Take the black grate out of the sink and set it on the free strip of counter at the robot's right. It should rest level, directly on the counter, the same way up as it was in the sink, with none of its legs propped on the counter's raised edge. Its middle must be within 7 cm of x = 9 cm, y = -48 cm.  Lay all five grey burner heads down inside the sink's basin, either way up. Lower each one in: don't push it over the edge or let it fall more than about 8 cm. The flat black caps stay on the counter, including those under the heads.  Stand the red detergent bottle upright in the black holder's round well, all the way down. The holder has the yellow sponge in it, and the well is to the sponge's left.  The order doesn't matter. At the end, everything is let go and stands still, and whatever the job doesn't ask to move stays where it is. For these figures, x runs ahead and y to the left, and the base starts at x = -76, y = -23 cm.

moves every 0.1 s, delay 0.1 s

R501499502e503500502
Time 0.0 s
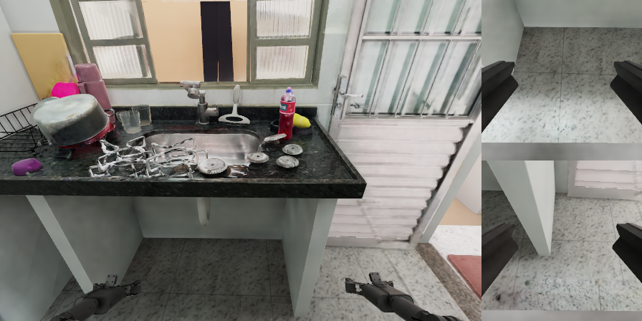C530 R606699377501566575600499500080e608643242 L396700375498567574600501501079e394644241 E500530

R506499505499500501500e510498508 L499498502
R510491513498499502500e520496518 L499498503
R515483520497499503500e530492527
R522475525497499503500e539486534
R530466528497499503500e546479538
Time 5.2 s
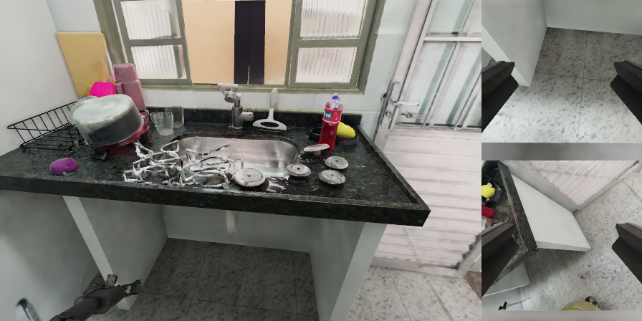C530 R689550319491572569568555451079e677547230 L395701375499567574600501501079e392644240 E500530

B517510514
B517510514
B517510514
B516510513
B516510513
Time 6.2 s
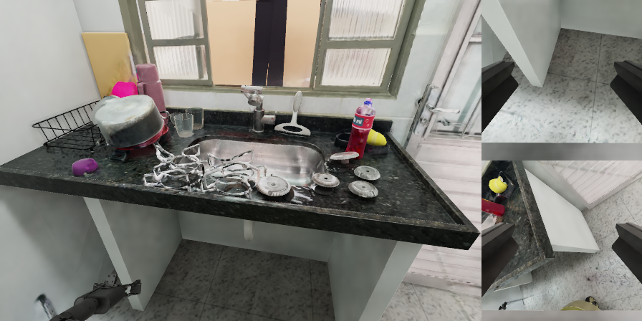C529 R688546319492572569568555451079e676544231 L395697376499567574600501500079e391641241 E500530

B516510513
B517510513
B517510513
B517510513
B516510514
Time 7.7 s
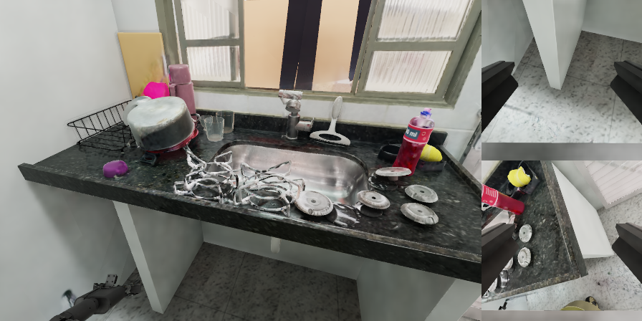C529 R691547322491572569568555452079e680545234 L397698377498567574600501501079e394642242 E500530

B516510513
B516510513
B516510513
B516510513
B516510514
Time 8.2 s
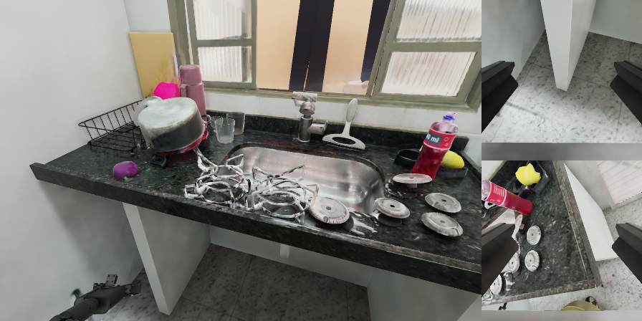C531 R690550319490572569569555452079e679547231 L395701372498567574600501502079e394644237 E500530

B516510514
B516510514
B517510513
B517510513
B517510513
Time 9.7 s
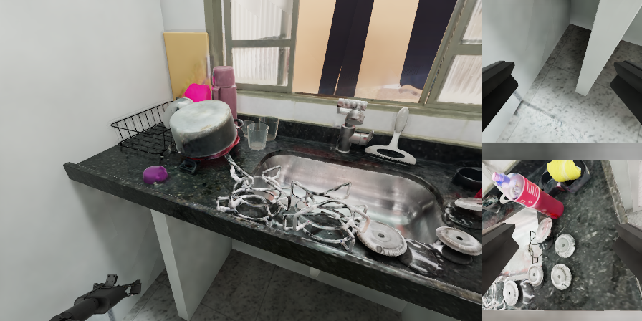C530 R693551320491572569568555451079e682548232 L399702375498567574600501501079e396646240 E500530

B516510513
B516510514
B516509514
B517509513
B517509513
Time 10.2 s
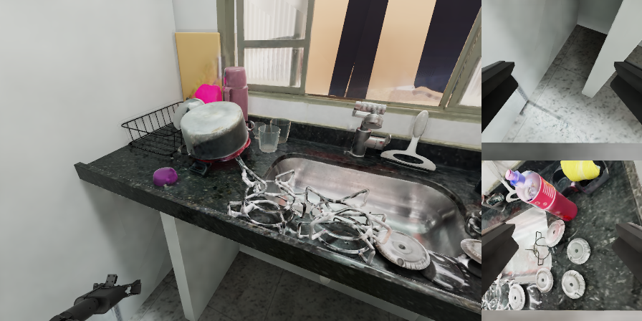C530 R692546322491572569569555452079e681544234 L397697375498567574600501502079e396641240 E500530

B517510513
B516510513
B516510514
B516510514
B512507510
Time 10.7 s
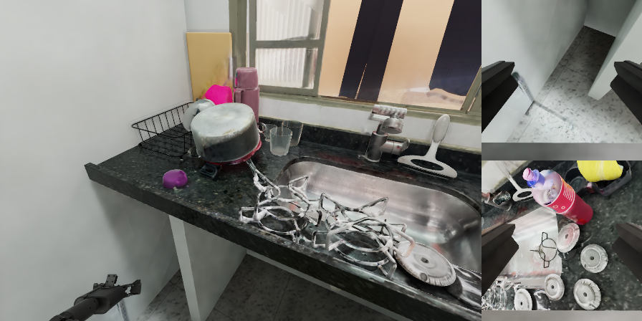C530 R689550325491572569568555451079e677548236 L394701380498567574600501501079e392645245 E500530

B508505506
hold
hold
hold
hold
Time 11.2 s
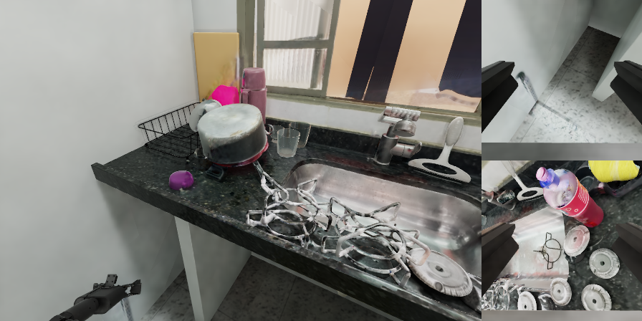C530 R688550319492572569568555451079e676547230 L395701376499567574600501500079e391644241 E496530

hold
E213511
E213511
E260504
E330500
E402500
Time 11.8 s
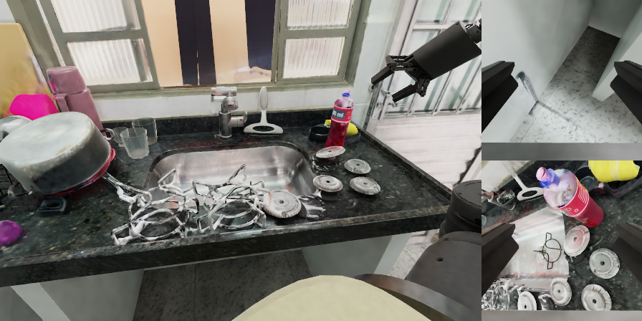C533 R601550421451572549584555503079e646547344 L334701285454567558579501562079e414644177 E460532

E473500
hold
hold
R499504500501500498500e499502501
R497512500503499495500e498506502
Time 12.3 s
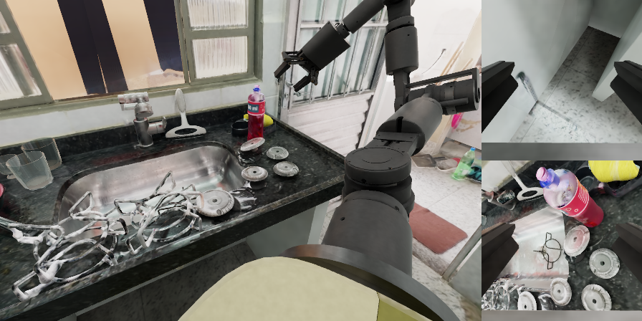C532 R535551439438572531579554530079e602549380 L326702224437567539554501584079e437646148 E443532

R494519500507499491500e498510503
R490520501512498487500e496512504
R487516501516497485500e494512505
R484509501519497486500e493511505
R484500501522497487500e493508504
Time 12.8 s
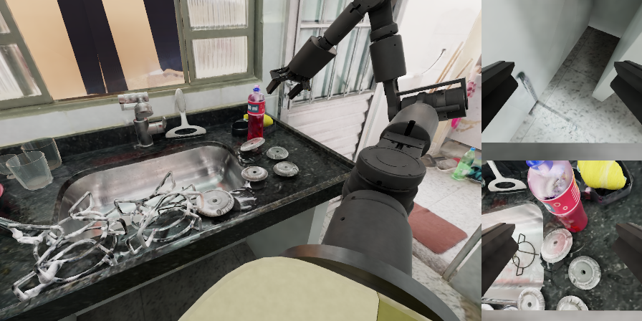C532 R530561439454577544587528541079e600554382 L326702224437567539554501584079e437646148 E443532

R485492500522497489500e492505504
R488488499518498492500e494502503
R492492499511499496500e496500502
R497497500504500499500e499501501
hold
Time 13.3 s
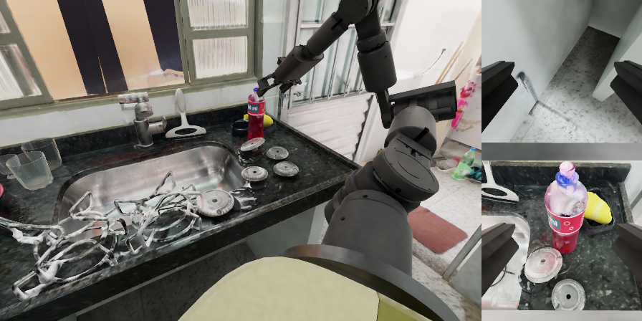C532 R524558439463567565587501549079e597556384 L326702224437567539554501584079e437646148 E443532

hold
hold
hold
R499501502e501501500
R497503507501500501500e503503498
R495507513502500501500e506506496
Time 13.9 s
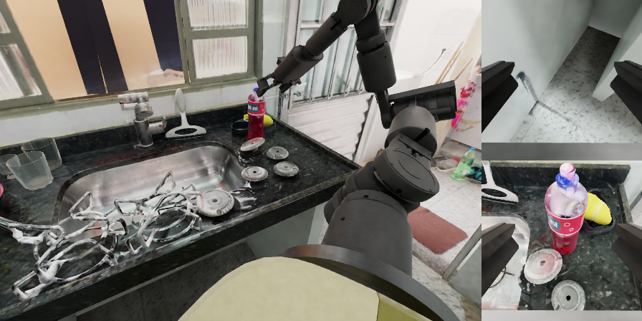C532 R523558440463566565587501549079e597556384 L326702224437567539554501584079e437646148 E443532

R493512518503501501500e507509495
R491516521504501502500e508511494
R490519522504501503500e509513493
R490520522504500503500e509513493
R490522521504500502500e508513494
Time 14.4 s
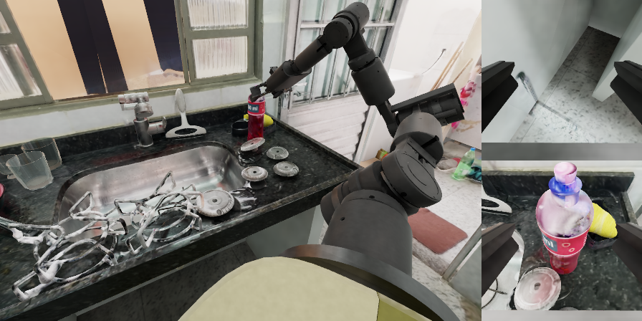C532 R516563452461561569588501548079e600558383 L325699225437567539554501584079e436643149 E443532

R490522518503500502500e506512495
R491519513503499501500e505511495
R493516509502499501500e505509496
R496509505e503506497
R499504502e501503499
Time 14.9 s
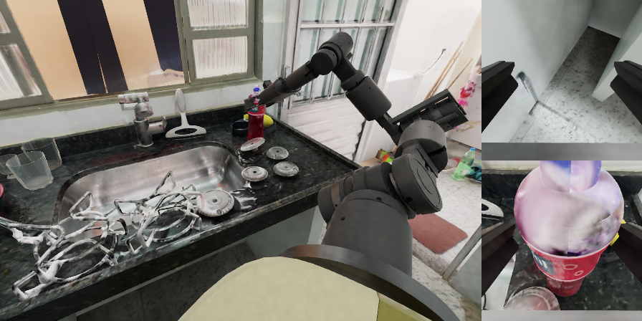C532 R512573459459556572587501549079e603563380 L325699225437567539554501584079e436643149 E443532

hold
hold
hold
hold
R500500500501499500460
R500500500501500500460
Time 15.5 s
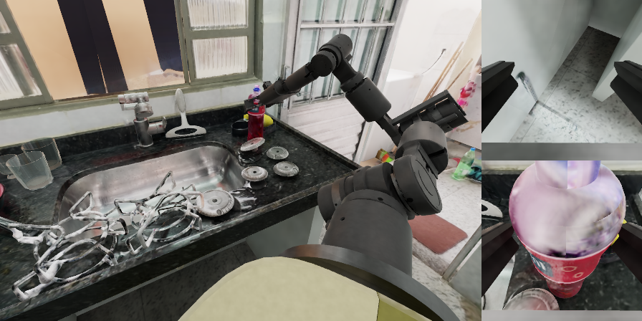C532 R512573460459556572587501549075e603564380 L325699225437567539554501584079e436643149 E443532

R500500500500500500460
R500500500500500500479
R500500500500500500478
R500500500500500500478
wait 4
R500490500
R500479500
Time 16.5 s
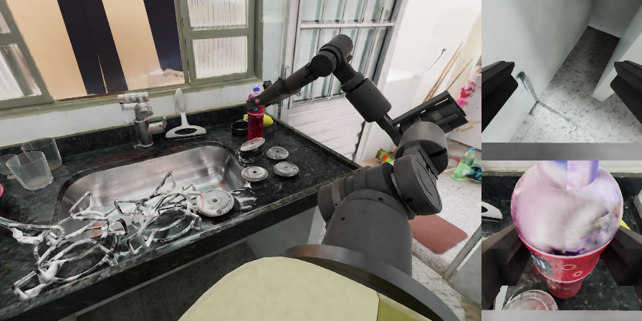C532 R512573460459556572587501549053e603563380 L325699225437567539554501584079e436643149 E443532

R499468501
R498460501500498501490
R489460506500495503490
R482463513499494505490
R488479508499496503490
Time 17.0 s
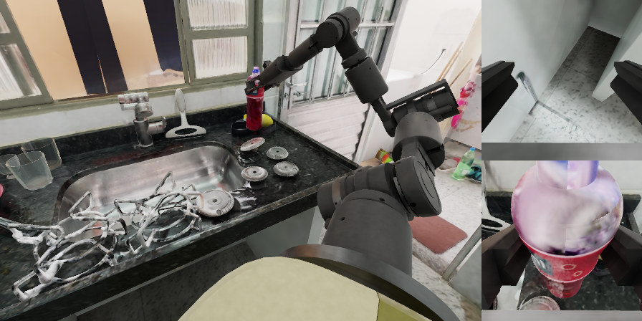C532 R510556462455556569585504553053e597556384 L325699225437567539554501584079e436643149 E443532

R497495502
hold
hold
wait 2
R496499506e497497502
R487499520501499499490e490491505
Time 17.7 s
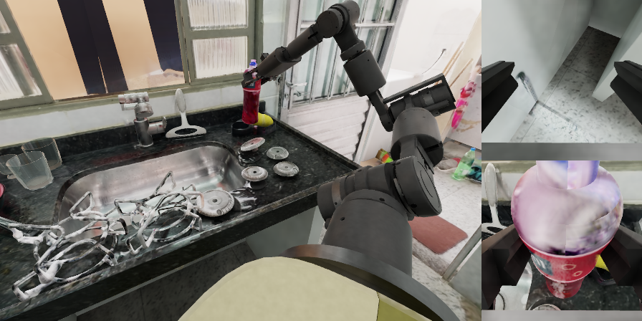C532 R508552463452556568584505554053e594553386 L325699225437567539554501584079e436643149 E443532

R478502534501499498490e481486509
R474507540501499497490e476485511
R476512538501499497490e476489510
R484511525e483495507
R493506509e493498503
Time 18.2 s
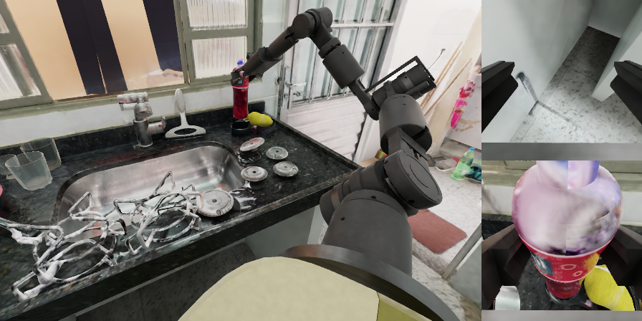C532 R499558479453556569583501556053e587551388 L326702224437567539554501584079e437646147 E443532

R499501501
hold
hold
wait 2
R501505501e502501499
R503516502e509505497
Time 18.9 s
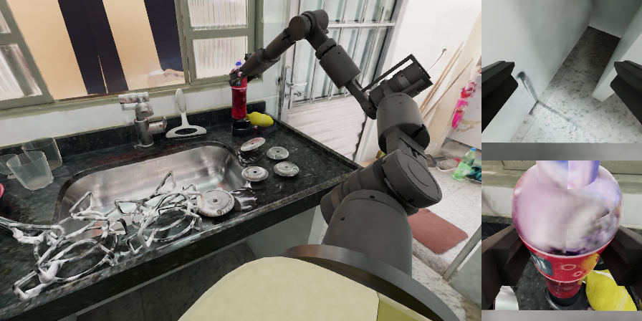C532 R498559481454556569583501556053e587551388 L326702224437567539554501584079e437646147 E443532

R505529501501500499490e515509494
R506538499e519512492
R504537497499500501490e517511492
R502525497e511507494
R501509499e505503498
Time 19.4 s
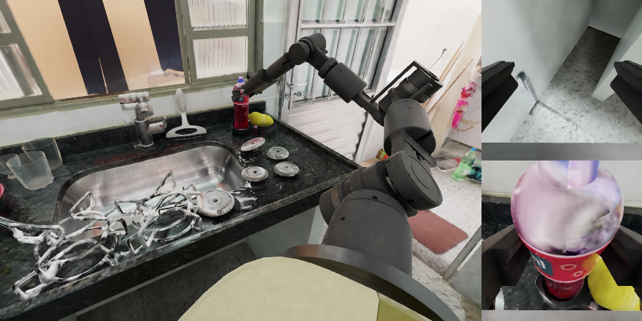C532 R500575480454556569583500556053e593555386 L326702224437567539554501584079e437646147 E443532

hold
hold
hold
hold
R501501500500500500526
R501500500500500500526
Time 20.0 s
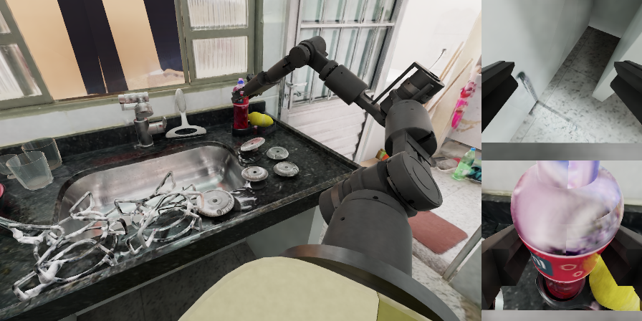C532 R500575480453555569583501556054e594555385 L326702224437567539554501584079e437646147 E443532

R500500500500500500522
R500500500500500500507
hold
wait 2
R505494492
R510487485
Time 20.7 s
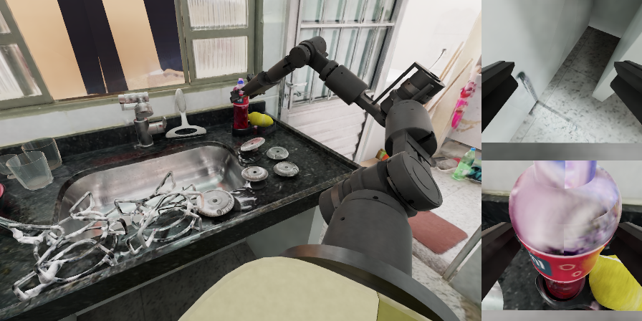C532 R500575479453555569583501556076e595556385 L326702224437567539554501584079e437646147 E443532

R516479478
R520475472
R519473468498500500500
R517472465497500500500
R514472464494500500500
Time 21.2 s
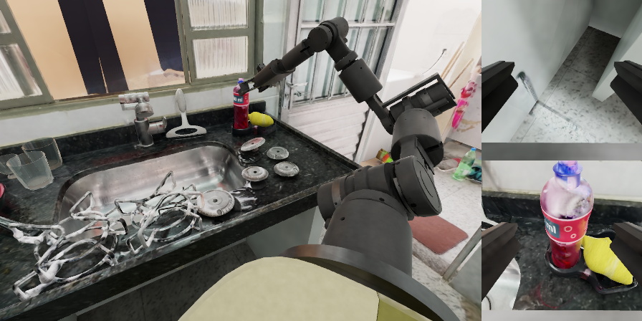C532 R509563465453557568583502556076e598558383 L326702224437567539554501584079e437646147 E443532

R511473463491501500500
R511472463490501499500
R513472463490500499500
R507484479494500500500
R501496495
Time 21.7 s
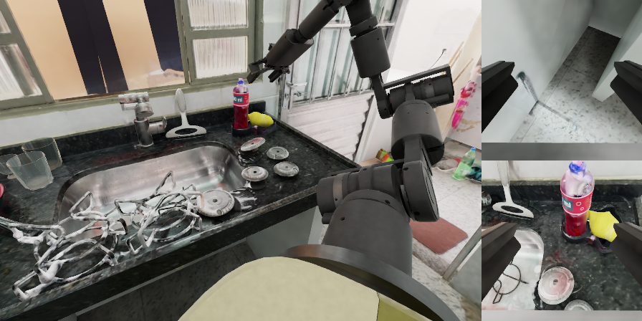C532 R515549447454567558584510554076e593549385 L326702224437567539554501584079e437646148 E443532

hold
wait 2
R504545487487502493500e499503501
R528632450459508476500e497507503
R526602459468506480500e498506502
R548593441466509475500e498507502
